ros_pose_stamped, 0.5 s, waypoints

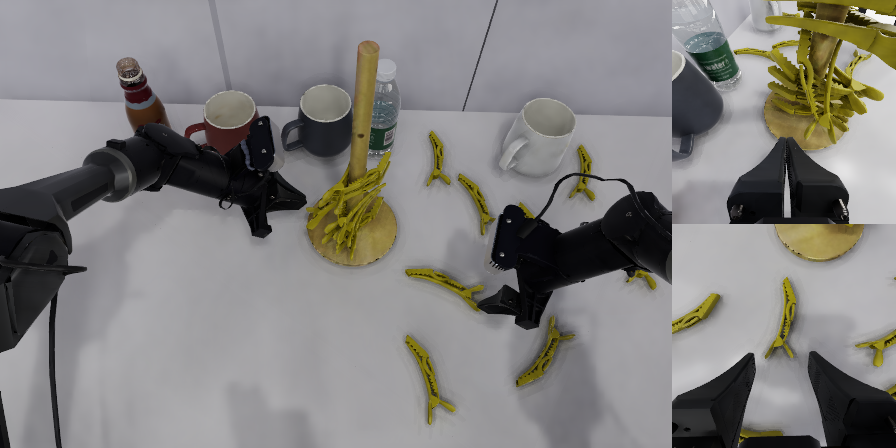R 316 -209 48, 14 44 -89, 96 -28 1, 55. L 441 58 49, 18 -74 -65, -98 -21 -2, 0. Camera 1 4 695, 53 0 -85, 2 -100 2
right_pose: {position: {x: 0.3159, y: -0.2094, z: 0.0477}, orientation: {x: -0.776, y: -0.583, z: -0.193, w: 0.140}}
right_gripper: {position: 0.0550}
left_pose: {position: {x: 0.4411, y: 0.0585, z: 0.0490}, orientation: {x: 0.704, y: -0.572, z: 0.333, w: 0.256}}
left_gripper: {position: 0.0000}

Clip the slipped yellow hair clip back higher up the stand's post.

right_pose: {position: {x: 0.3207, y: -0.2033, z: 0.0492}, orientation: {x: -0.778, y: -0.579, z: -0.200, w: 0.142}}
right_gripper: {position: 0.0561}
left_pose: {position: {x: 0.4351, y: 0.0593, z: 0.0506}, orientation: {x: 0.697, y: -0.578, z: 0.329, w: 0.266}}
